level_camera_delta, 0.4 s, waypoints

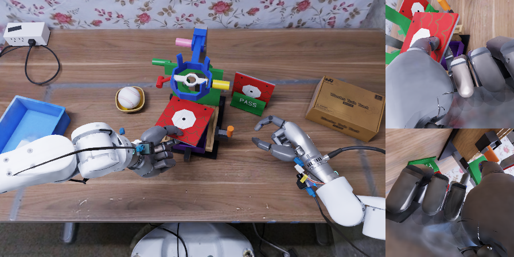R 167 733 360, -86 44 26, -32 -6 -94, 22, tips -45 -145 233, -43 -175 233, -19 -143 134, -1 -140 129, 18 -149 122. L -37 693 339, 86 20 47, -6 95 -30, 5, tips -52 158 220, -52 171 222, -29 149 127, -8 150 123, 8 157 114. Camera 863, -1 89 46, 100 1 0

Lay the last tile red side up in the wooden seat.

R500500500500500500502t500500500i500500500m500500500 L467508507499492507495t500500500i500500500
